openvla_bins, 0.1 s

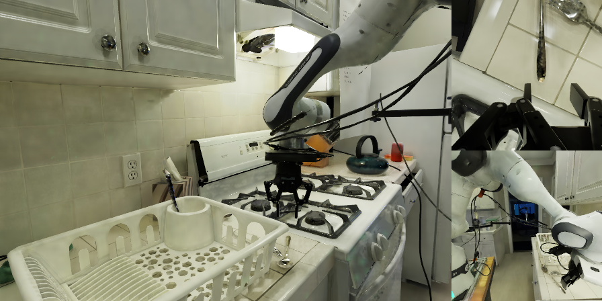R 177 183 767, -6 99 -11, -96 -2 27, 44. Camera 365, -2 -99 -15

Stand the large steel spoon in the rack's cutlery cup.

128 128 128 127 128 128 131
